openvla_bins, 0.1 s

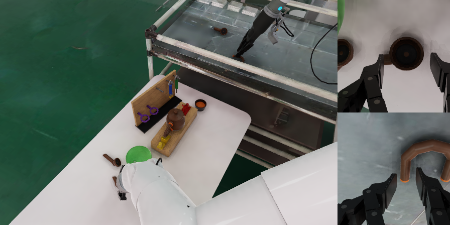R 351 -300 1124, -33 52 79, -21 78 -59, 23. L -195 287 903, -32 34 89, 2 94 -35, 51. Camera 928, 0 -61 -79

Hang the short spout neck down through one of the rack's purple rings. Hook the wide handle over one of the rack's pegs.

127 129 130 128 128 128 64 128 129 130 128 128 128 138
